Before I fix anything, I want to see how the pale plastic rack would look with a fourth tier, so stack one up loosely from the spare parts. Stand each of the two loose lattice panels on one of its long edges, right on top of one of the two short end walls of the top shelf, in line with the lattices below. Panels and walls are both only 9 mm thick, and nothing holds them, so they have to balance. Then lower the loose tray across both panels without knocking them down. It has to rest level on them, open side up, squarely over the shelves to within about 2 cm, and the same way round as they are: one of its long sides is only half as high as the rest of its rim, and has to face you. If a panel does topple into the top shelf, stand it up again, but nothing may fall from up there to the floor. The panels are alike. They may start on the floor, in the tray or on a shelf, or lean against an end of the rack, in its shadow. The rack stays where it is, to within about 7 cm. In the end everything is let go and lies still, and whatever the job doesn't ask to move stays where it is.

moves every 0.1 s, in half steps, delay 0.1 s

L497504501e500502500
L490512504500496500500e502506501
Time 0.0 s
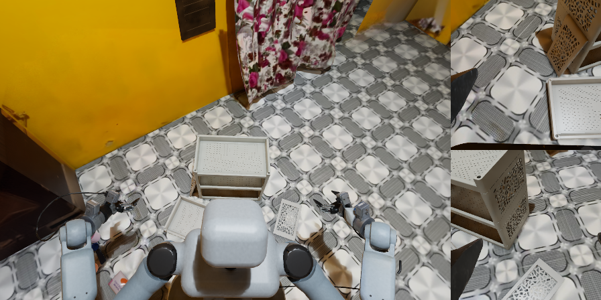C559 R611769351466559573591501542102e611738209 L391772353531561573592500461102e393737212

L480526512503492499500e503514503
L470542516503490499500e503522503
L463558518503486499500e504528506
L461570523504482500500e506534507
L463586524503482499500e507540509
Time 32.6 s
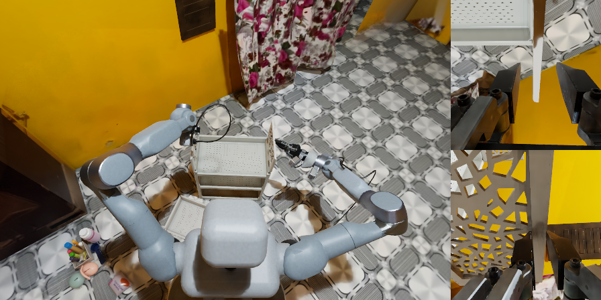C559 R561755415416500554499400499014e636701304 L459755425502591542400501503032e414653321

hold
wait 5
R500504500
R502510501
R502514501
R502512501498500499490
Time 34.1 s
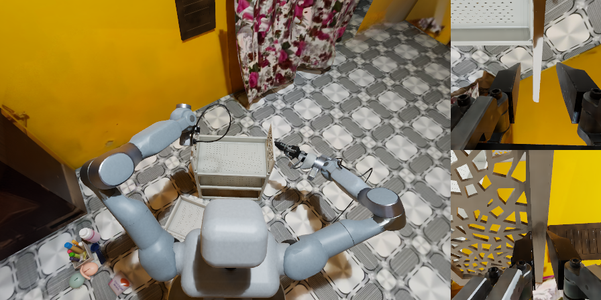C559 R561759415416500554500400499014e635699307 L459755425502591542400501503032e414653321

R502512501
R502512501
R502506501e490490515
R502508501e489488517
R502510501
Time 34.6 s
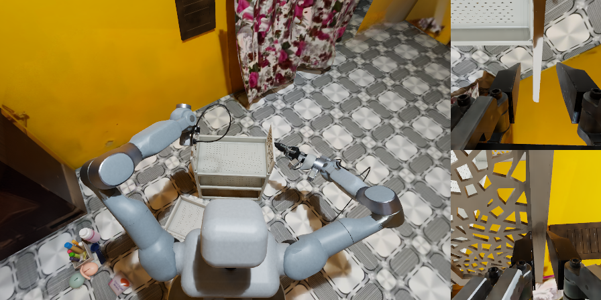C559 R561761415416500554500400499014e634699309 L459755425502591542400501503032e414653321

R502508501
R502506501
hold
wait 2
R502502501498500499514
R502502501498500499511
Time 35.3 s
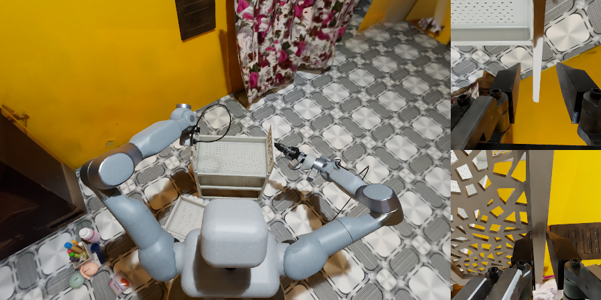C559 R561762415416500554500400499014e633698311 L459755425502591542400501503032e414653321

R500500500500500500509
hold
hold
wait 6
R506502500
R512502498
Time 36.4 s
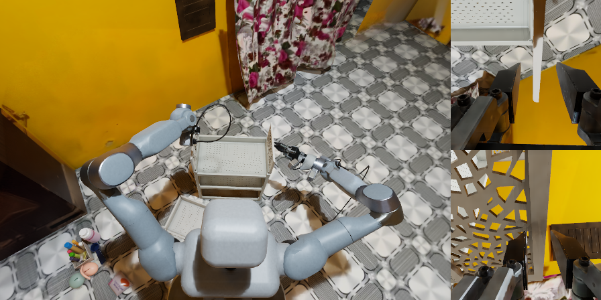C559 R561762415416500554499400500023e633698311 L459755425502591542400501503032e414653321

R517500500
R522498500
R522500500e495490507
R519500501e492488510
R510502502
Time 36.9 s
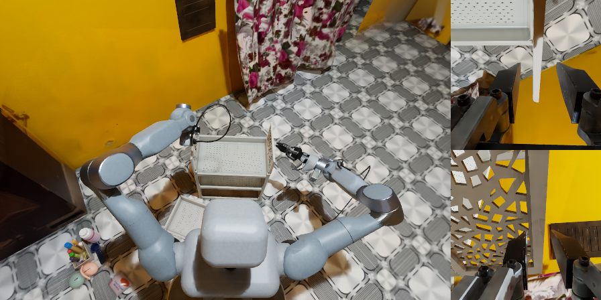C559 R565762414416500554500400500023e633698311 L459755425502591542400501503032e414653321

R512498503
R511498500
R513498501
R513498501e492488510
R514500501e490486513
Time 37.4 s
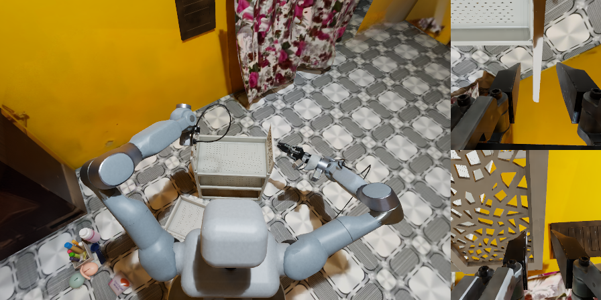C559 R567762414416500554500400500023e632697312 L459755425502591542400501503032e414653321

R513502501
R514500501
R513498501
R513498501
R513500499e493492506
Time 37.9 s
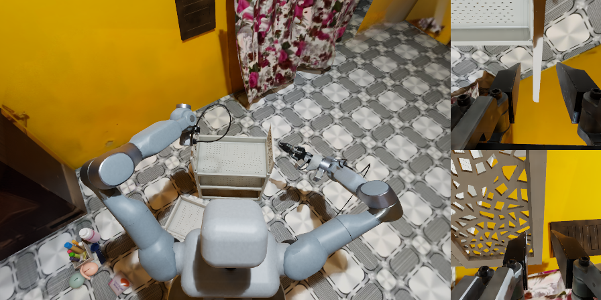C559 R569762414416500554499400500023e631696313 L459755425502591542400501503032e414653321

R515500500e493492508
R510500502
R506498502
hold
hold
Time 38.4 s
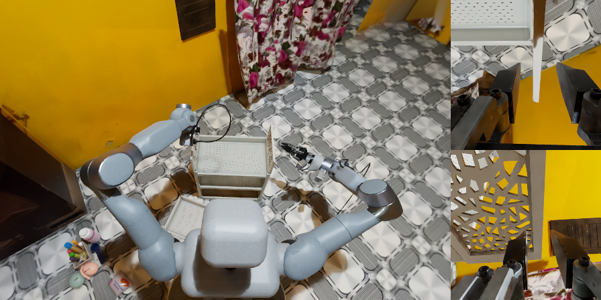C559 R571762414416500554499400500023e630695314 L459755425502591542400501503032e413654321

hold
L492498510498494493500e481514503
L469488529495476474500e440548511
L425482548489454452500e392590511
L372486552483438440500e366622501
L329498540480434436500e369636482
L325510517483442446500e394620469
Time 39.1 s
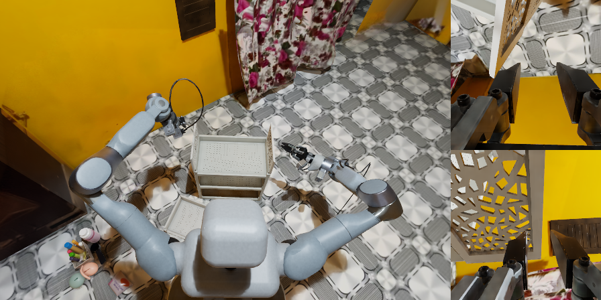C559 R571762414416500554499400500023e630695314 L441752432520591536410531469032e395670322

L374510504488460465500e434580472
L448504501495484485500e475534488
L495496502
L504498501
hold
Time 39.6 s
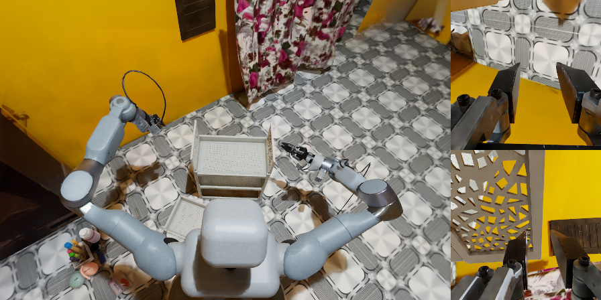C559 R571762414416500554499400500023e630695314 L421754433530589535428545447032e381686318

hold
L507516498499500497500e499504502
L518560488491498494500e498516510
L532628469482496491500e498534521
L547694446473496487500e497552529
L556742414465494486500e497568533
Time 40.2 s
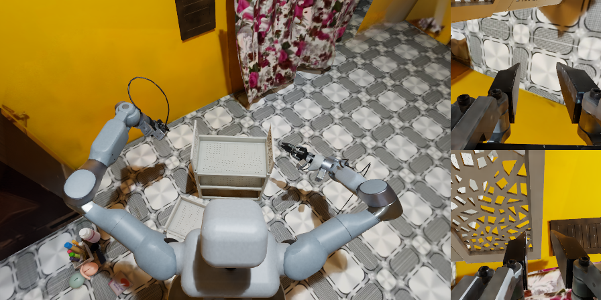C559 R571762414416500554499400500023e630695314 L426769431535589530432546443032e381690320

L563770379459492484500e497580533
L566784339455488482500e497590529
L538678384470492490500e497558514
L536672360470492490500e496562509
L552696325467484487500e497578507
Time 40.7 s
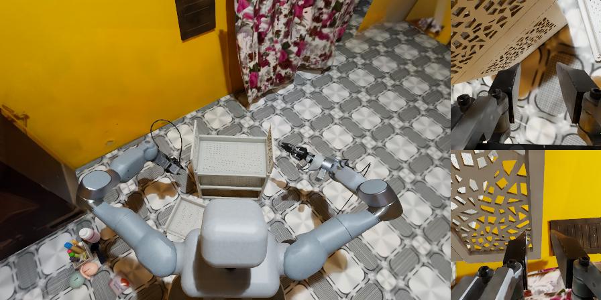C559 R571762414416500554499400500023e630695314 L440825404545589508443535426032e381707327

L533662335468490494500e497562503
L528642322468490494500e495562496
L542644303469484492500e497574492
L526616321472490495500e498558493
L522592326474490496500e496550488
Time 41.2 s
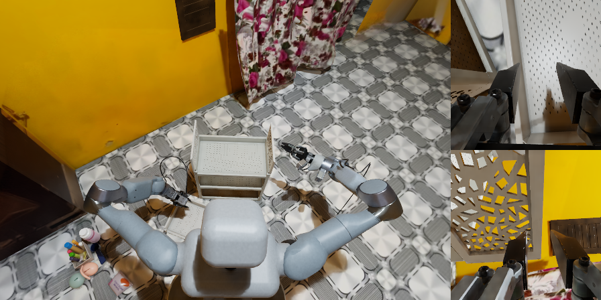C559 R571762414416500554499400500023e630695314 L449863361551585491454518413032e380724327

L526586327477486497500e498556484
L526590278468488498500e497562480
L517556326477490499500e497546481
L511528397485494500500e498526488
L505510455494498500500e498512493
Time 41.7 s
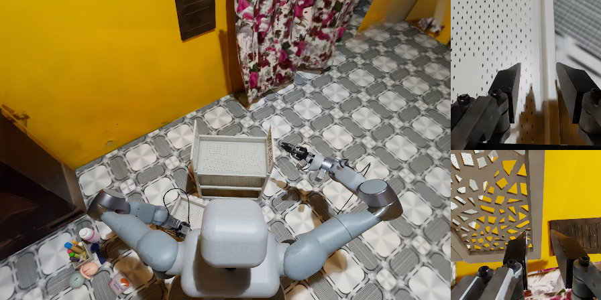C559 R571762414416500554499400500023e630695314 L454881322554582481464502407032e380735323

L502502490
hold
hold
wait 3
L500512500
L500524500
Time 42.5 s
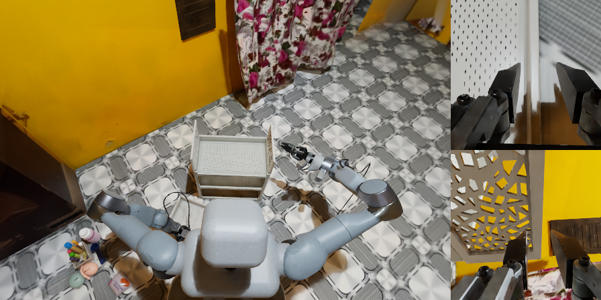C559 R571762414416500554499400500023e630695314 L455882319554581480464501407032e380737323

L500530500
L499528502
L499526502
L499522502
L499520502
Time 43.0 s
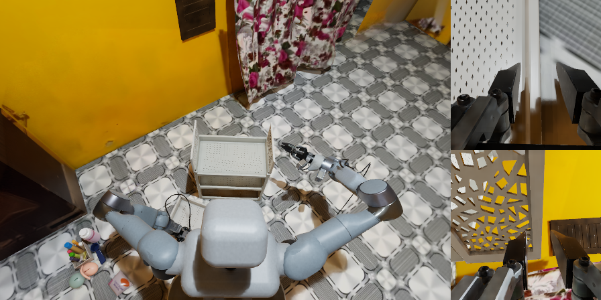C559 R571762414416500554499400500023e630695314 L455888318554581480464501407032e382741325

L499516502
L499514502
L499514502
L499514502
L499514502
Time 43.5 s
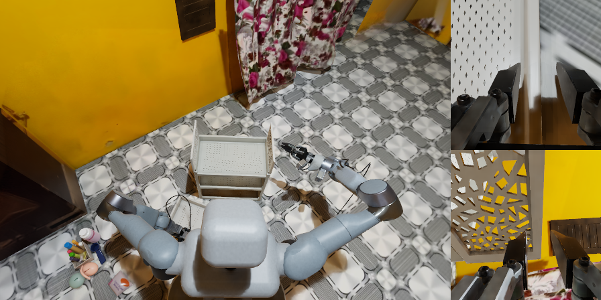C559 R571762414416500554499400500023e630695314 L455892318554581480464501407032e384744326

L499512504
L499510504
L499508504
L499508502
L501510503
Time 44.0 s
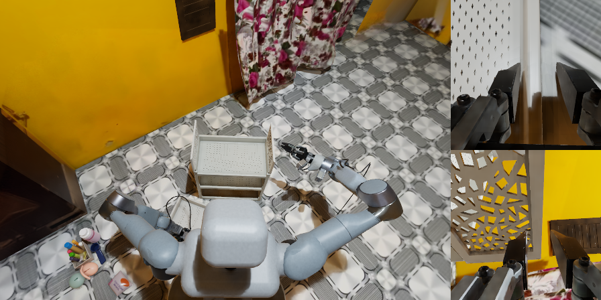C559 R571762414416500554499400500023e630695314 L455894318554581480464500407032e385746326

L501512503
L501510503
L499510502
L499510502
L499512502
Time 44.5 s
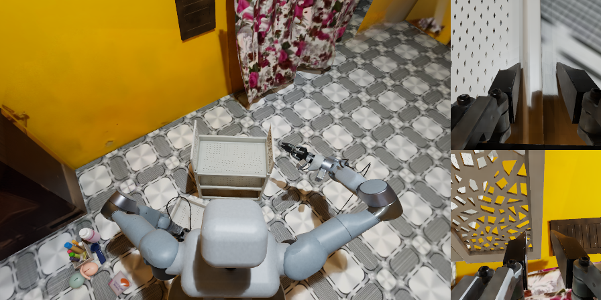C559 R571762414416500554499400500023e630695314 L455897318554581479464500407032e387748327

L499510504
L499506504
hold
hold
hold
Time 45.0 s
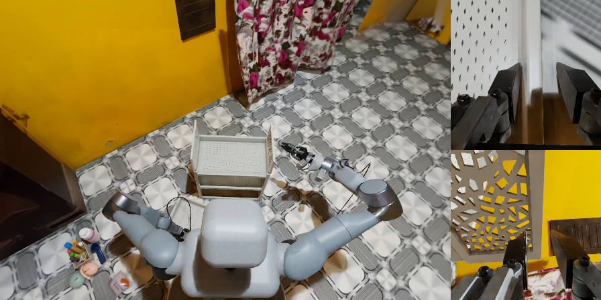C559 R571762414416500554499400500023e630695314 L455898318554581480464500407032e387749327

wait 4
L500500500498498499468
L500500500498498499468
L499500497499500502478
L501500498499500502492
L501500498500500500492
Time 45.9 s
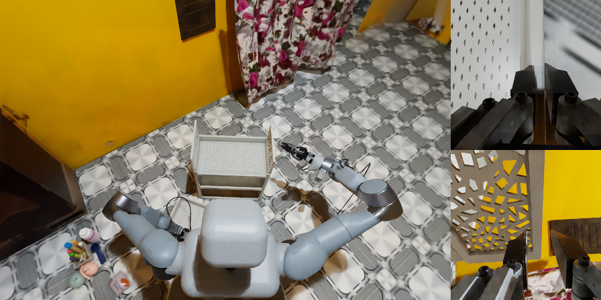C559 R571762414416500554499400500023e630695314 L455898319554581480465500406009e387749327

L498500499500500500492
L500490500
L501480498
L500470500
L504466501
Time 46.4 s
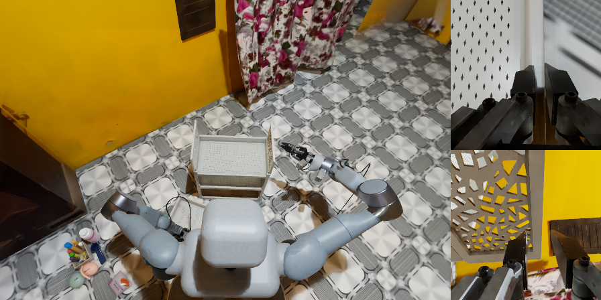C559 R571762414416500554499400500023e630695314 L454896318554582479465500406009e386747327

L506466502
L506466502
L506466500
L506478502
L506488502
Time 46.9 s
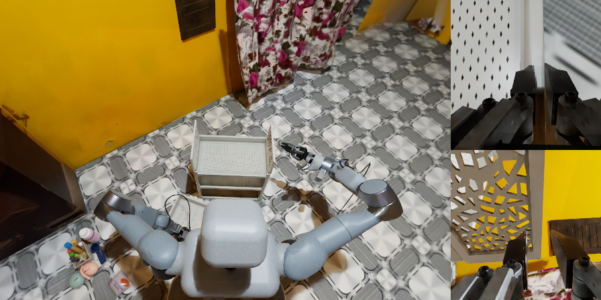C559 R571762414416500554499400500023e630695314 L454889318554582480465500406009e383742325

L504496501
L502496501
L502496501
L502496501
L504498501
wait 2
L477494504497498501492e493488495
L414476511493488506492e472458478
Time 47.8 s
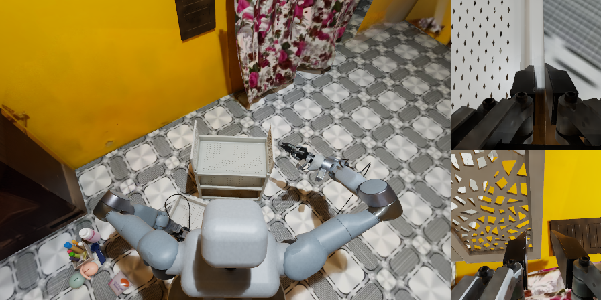C559 R571762414416500554499400500023e630695314 L454888318554581479465500406009e381740323

L340454518489474511492e447424449
L296430516487462510492e434406416
L305412498488454502492e434408390
L344408481492452493492e443424374
L395418467495456485492e458452373
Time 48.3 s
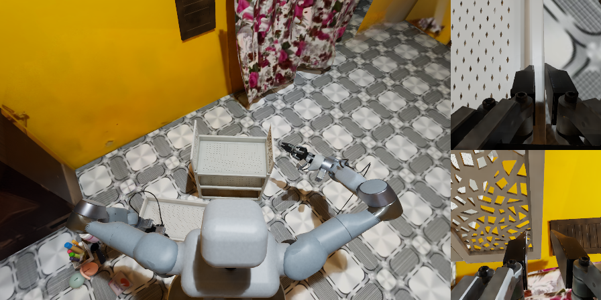C559 R571762414416500554499400500023e630695314 L417871318558580487493489401009e370723307

L439438469500464483492e474476393
L471464482503476488492e486490432
L489486496502490494492e496498473
L496496505
L496500505
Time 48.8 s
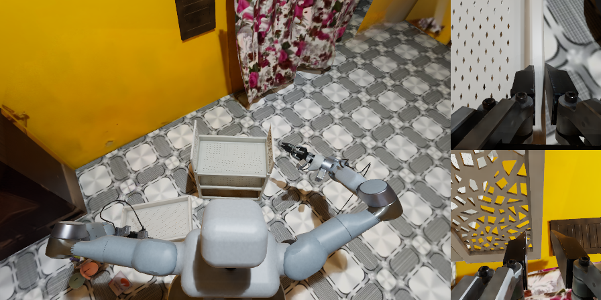C559 R571762414416500554499400500023e630695314 L407860313567574500513488402009e364717288

L496500500
L497500501
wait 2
L495498513e502498507
L487492542500500504492e503494519
L478480588501502509492e506484533
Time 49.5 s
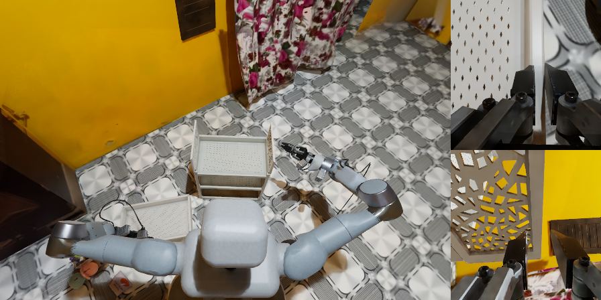C559 R571762414416500554499400500023e630695314 L406860315567574500513488402009e364717289

L467460631504502512492e510474545
L460432667507500514492e514460551
L455400689507498514492e518446552
L455366700507496514492e523432550
L458328703510492513492e528416543
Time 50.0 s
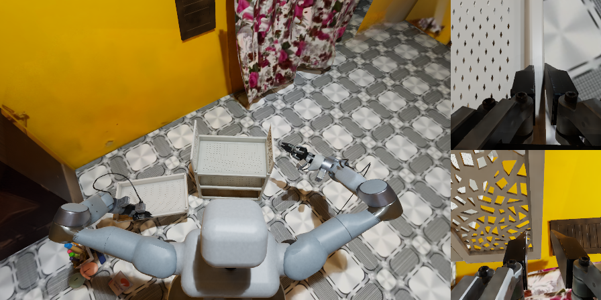C559 R571762414416500554499400500023e630695314 L398844350560580501515490402009e368707300

L467294691513490511492e531402530
L477268667514488508492e535396514
L488250639514488503492e537396500
L494250607513488499492e536404486
L501266578514490497492e533414477
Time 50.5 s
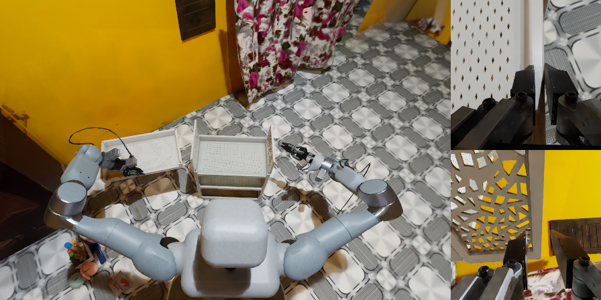C559 R571762414416500554499400500023e630695314 L394790391555582513524499403009e376685305

L504298549514492497492e529428471
L504344527510494497492e524446473
L502404512507496498492e514468482
L498462506e506488491
L497492501
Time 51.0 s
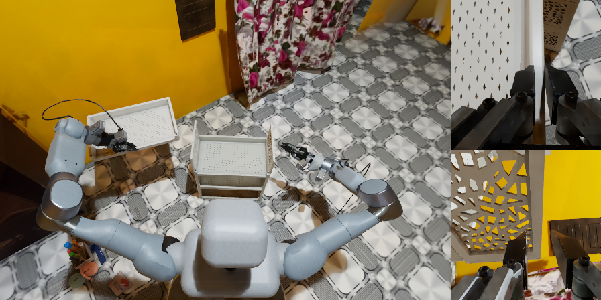C559 R571762414416500554499400500023e630695314 L396751400557579523529507404009e382670301

L498500499
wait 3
L525490512e508492507
L594466540504508500492e530470521
L694440564512518498492e561444541
L785434562510526497492e592428556
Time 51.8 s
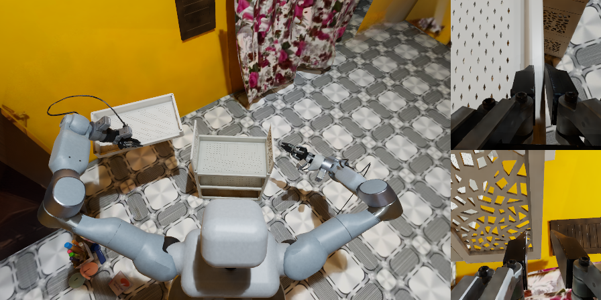C559 R571762414416500554499400500023e630695314 L407746406557578524528509404009e386667303

L697468524503518499492e562454538
L723494496497522501492e574458540
L782518472495522502492e604452552
L735512460495526502492e585460540
L702542425490522504491e581472534
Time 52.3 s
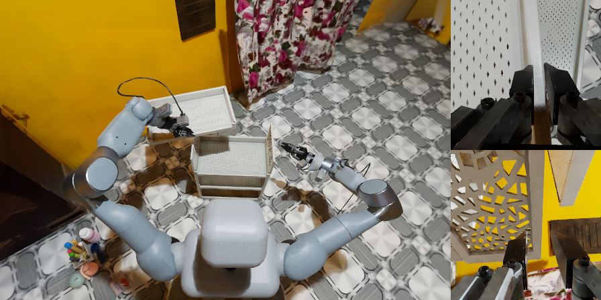C559 R571762414416500554499400500023e630695314 L470740410561578515510511401010e408653315

L705566412486516507490e594476540
L723576371484526509490e609476541
L628558405487518506490e566490524
L543528461494506504490e524498510
L507508492
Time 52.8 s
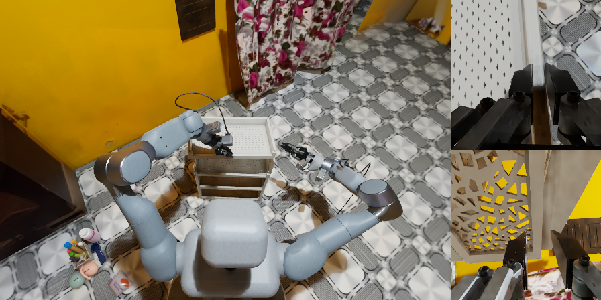C559 R571762414416500554499400500023e630695314 L510752390558581498496501400011e426648322

hold
hold
hold
hold
hold
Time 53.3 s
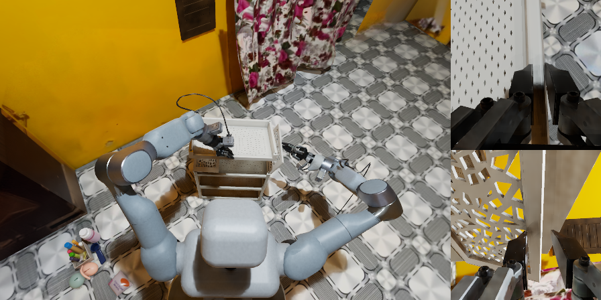C559 R571762414416500554499400500023e630695314 L511753389558582498496500400011e427648322

hold
R498502499
R494504500500500504500
R492504499501500509500
R492506499501500509500
R491502501501500509500
R491500501501500509500
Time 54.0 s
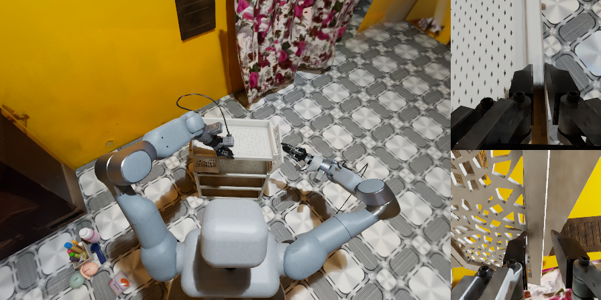C559 R570762414416495554505400499023e630697316 L511753389558582498496500400011e427648322

R493500502
R493500502500502506500
R491498501501502509500e509518495
R490502498500500506500e510520491
R494500498500500506500
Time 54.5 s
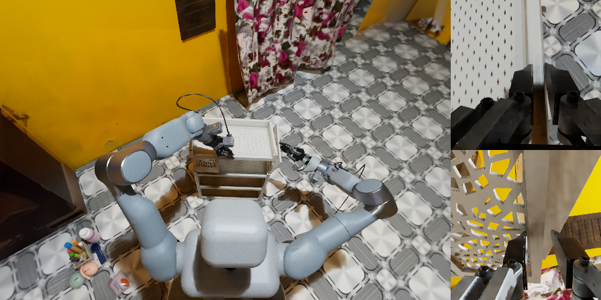C559 R567762415417490554511401499023e630700317 L511753389558582498496500400011e427648322

R494496500501500509500
R496500500502502507500
R498504499
hold
hold
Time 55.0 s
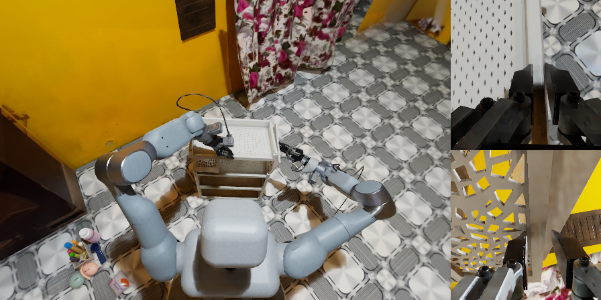C559 R567762414418486555515401498023e631703317 L511753389558582498496500400011e427648322

hold
R498500499500500500476
R500500500500500500476
R500500500500500500484
R500498500500500500486
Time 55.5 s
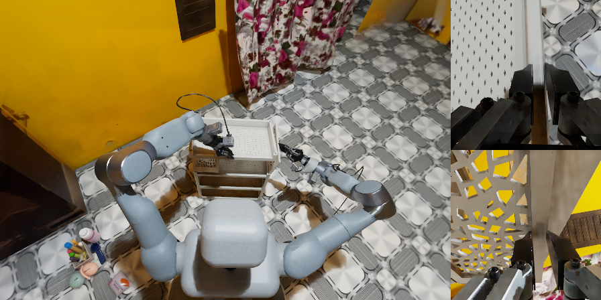C559 R566762414418486555515401498014e631702316 L511753389558582498496501400011e427648322

R500498500500500500486
R500498500500500500486
R506492500499498491490
R509484499498498482490
R513476501500500478490
R511474500500498478490
R506482500501498487490
